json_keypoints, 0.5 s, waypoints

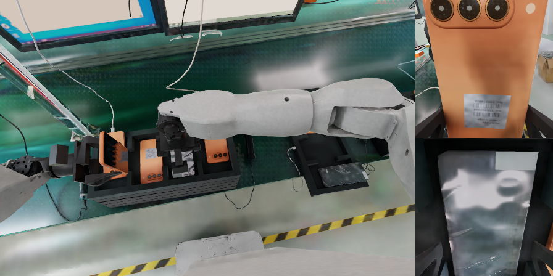R 453 105 163, -1 0 -100, -1 100 0, 89. L 394 260 305, 0 -100 0, -99 0 -16, 75. Base. Head -9 63. Camera 168 49 803, 45 -6 -89, -15 -99 -1
{"right": {"points": [454.4, 105.2, 283.0, 453.4, 50.2, 163.3, 452.5, 159.1, 162.7]}, "left": {"points": [394.4, 379.5, 305.8, 347.0, 259.7, 297.6, 441.0, 259.3, 313.0]}, "base": [0.0, 0.0, 0.000], "head": [-0.150, 1.102]}

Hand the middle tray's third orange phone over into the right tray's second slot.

{"right": {"points": [463.0, 88.2, 350.8, 448.7, 49.3, 225.6, 457.2, 158.0, 238.9]}, "left": {"points": [394.7, 379.0, 305.9, 367.9, 259.0, 301.1, 421.8, 259.0, 310.0]}}
